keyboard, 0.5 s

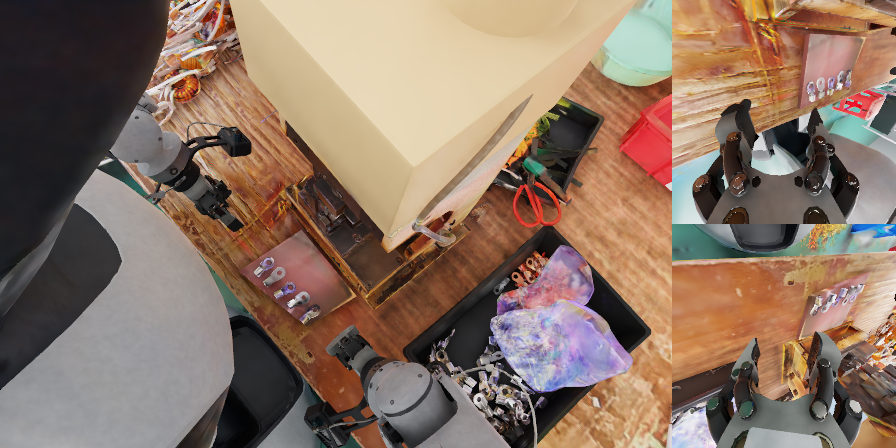R 27 876 74, -31 88 34, -59 -47 66, 69. L -195 877 320, 44 87 -23, 54 -47 -70, 70. Camera 954, 0 95 32, 100 0 0

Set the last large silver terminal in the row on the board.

esc
